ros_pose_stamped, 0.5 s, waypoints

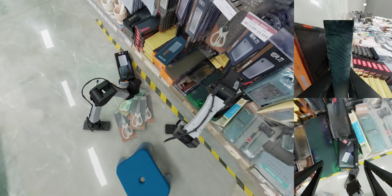R 152 -473 301, 18 -46 -87, -92 -39 1, 98. L 419 94 82, 91 39 -15, 16 -2 99, 21. Camera -112 -104 964, 35 4 -94, 5 -100 -3
right_pose: {position: {x: 0.1519, y: -0.4735, z: 0.3012}, orientation: {x: 0.806, y: -0.534, z: 0.208, w: 0.145}}
right_gripper: {position: 0.0981}
left_pose: {position: {x: 0.4187, y: 0.0936, z: 0.0825}, orientation: {x: 0.442, y: 0.614, z: 0.559, w: 0.340}}
left_gripper: {position: 0.0215}

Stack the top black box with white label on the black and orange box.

right_pose: {position: {x: 0.1509, y: -0.4729, z: 0.3017}, orientation: {x: 0.807, y: -0.534, z: 0.208, w: 0.143}}
right_gripper: {position: 0.0982}
left_pose: {position: {x: 0.4224, y: 0.0885, z: 0.0777}, orientation: {x: 0.417, y: 0.619, z: 0.562, w: 0.357}}
left_gripper: {position: 0.0082}
